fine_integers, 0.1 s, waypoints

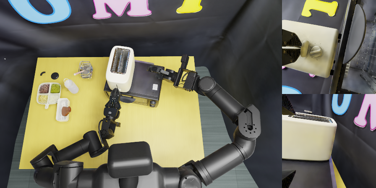R 552 -99 335, 42 80 -42, 4 -48 -88, 108. L 458 90 286, 99 -17 1, 17 96 -21, 6. Camera 74 -44 1365, 32 0 -95, -1 -100 0
55242,-9910,33471,-20207,2265,-4732,10800,45782,8960,28553,-334,15679,-2972,614

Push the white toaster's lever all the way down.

55241,-9929,33447,-20233,2323,-4725,10777,44790,9129,32919,-252,15609,-2996,544
